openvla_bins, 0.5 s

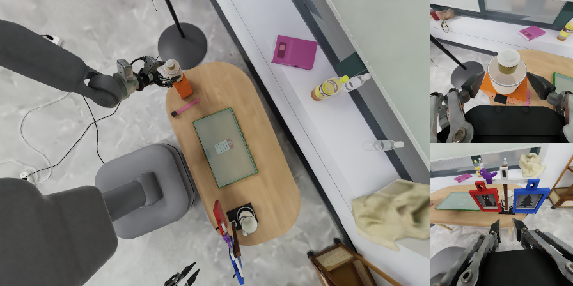R -78 499 598, 69 -41 60, 54 84 -6, 29. L -188 -331 675, 58 -55 60, 71 70 -5, 88. Camera 841, 0 -6 -100

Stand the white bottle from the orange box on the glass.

128 128 128 128 128 128 88 128 128 128 126 127 127 74
